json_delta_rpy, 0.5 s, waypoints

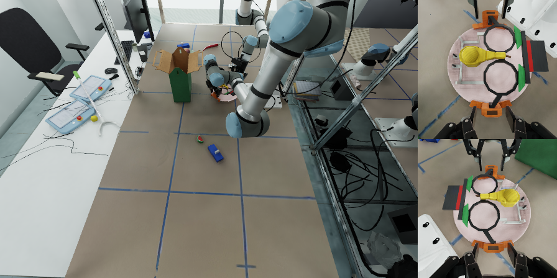R 206 -83 69, 29 28 -92, 70 -72 0, 61. L 363 72 70, -15 -15 -98, -69 72 -1, 61. Camera 388 1115 996, 1 -56 -83, -100 -3 1

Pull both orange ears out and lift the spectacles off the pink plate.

{"right": {"position": {"x": 3.4, "y": 3.0, "z": -8.7}, "rotation": {"roll": -0.1, "pitch": -0.5, "yaw": -0.5}, "grip": 0.24}, "left": {"position": {"x": -3.0, "y": -2.8, "z": -9.7}, "rotation": {"roll": 0.0, "pitch": 0.0, "yaw": -0.4}, "grip": 0.24}}
